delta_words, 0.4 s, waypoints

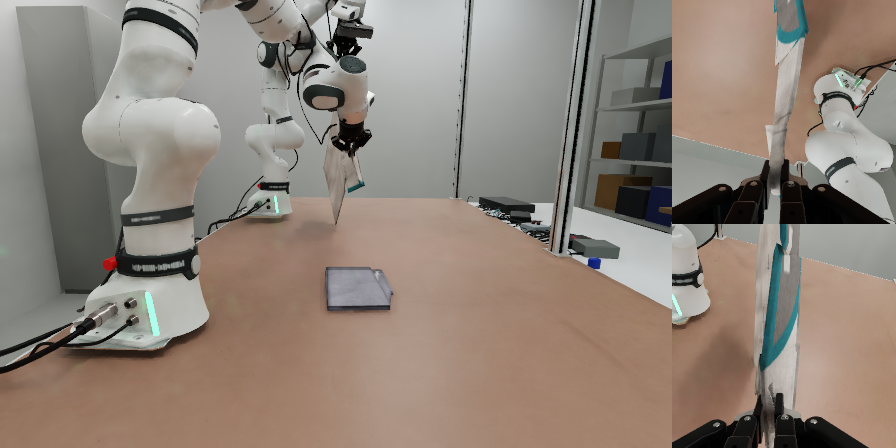R 52 34 1295, 3 65 76, 97 -20 13, 13. L 14 -270 1480, -19 85 50, -94 0 -35, 12. Camera 340, 0 21 98, 100 0 0

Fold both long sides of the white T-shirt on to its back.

R left 39 up 65 near 65 tipnear 14 cw 2 tipleft 3 close 13 L left 40 down 36 away 8 tipnear 18 cw 5 tipright 4 close 12
